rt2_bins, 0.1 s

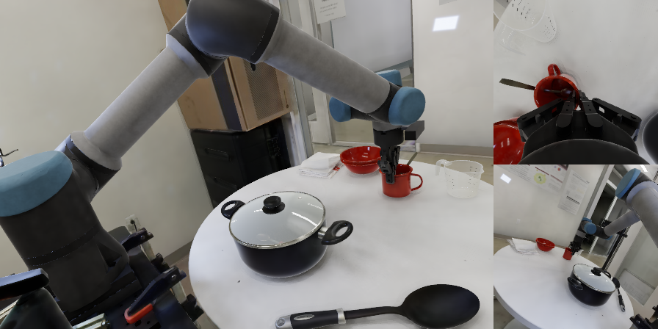R 775 -170 76, -1 0 -100, -99 -15 1, 6. Camera 62 -522 467, 51 79 -33, 77 -60 -24

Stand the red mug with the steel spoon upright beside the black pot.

0 128 128 134 128 128 128 255
